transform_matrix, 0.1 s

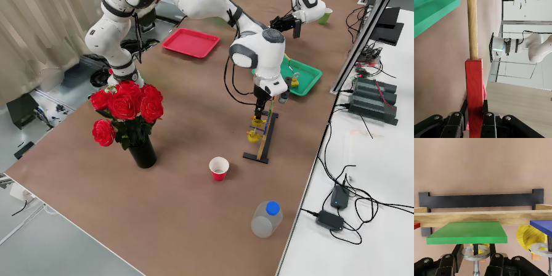R 710 -471 137, 3 1 -100, 19 -98 0, 38. L 497 159 137, -69 -68 -23, -10 -22 97, 21. Camera 860 -1144 865, -31 50 -81, 87 50 -3
right matrix: 0.982 0.186 0.034 0.710 0.186 -0.983 0.009 -0.471 0.035 -0.003 -0.999 0.137; gripper: 0.038
left matrix: 0.714 -0.103 -0.693 0.497 -0.696 -0.218 -0.684 0.159 -0.081 0.970 -0.228 0.137; gripper: 0.021

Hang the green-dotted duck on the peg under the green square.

right matrix: 0.982 0.185 0.034 0.710 0.185 -0.983 0.009 -0.471 0.035 -0.002 -0.999 0.137; gripper: 0.007
left matrix: 0.714 -0.104 -0.693 0.497 -0.696 -0.219 -0.684 0.159 -0.080 0.970 -0.228 0.137; gripper: 0.000
